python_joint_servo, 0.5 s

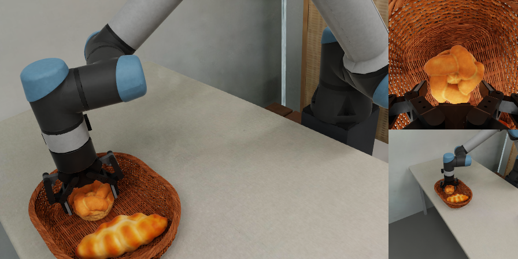R joints -203 -56 92 -126 -90 83, 655 -127 40, -1 0 -100, -96 27 1, 85. Camera 794 488 571, -46 -69 -56, -78 62 -12
arm.servo_j([-3.535, -0.980, 1.607, -2.193, -1.571, 1.449])
arm.gripper.move(0.085)

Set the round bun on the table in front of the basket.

arm.servo_j([-3.537, -0.982, 1.609, -2.193, -1.571, 1.444])
arm.gripper.move(0.062)
